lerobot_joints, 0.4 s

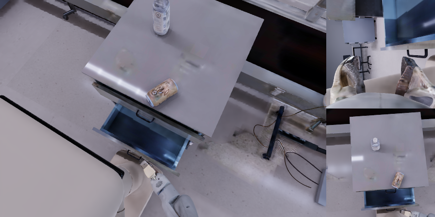R joints -57 39 45 142 81 47 -78, 136 -68 -269, 32 90 -30, -6 -30 -95, 70. Camera 192 -141 657, 25 14 -96, 50 -87 0
{"j1.pos": -56.9, "j2.pos": 39.5, "j3.pos": 44.7, "j4.pos": 141.5, "j5.pos": 81.2, "j6.pos": 46.5, "j7.pos": -78.1, "grip.pos": 43}

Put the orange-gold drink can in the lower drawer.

{"j1.pos": -55.4, "j2.pos": 10.4, "j3.pos": 47.9, "j4.pos": 142.9, "j5.pos": 84.4, "j6.pos": 49.7, "j7.pos": -62.5, "grip.pos": 53}
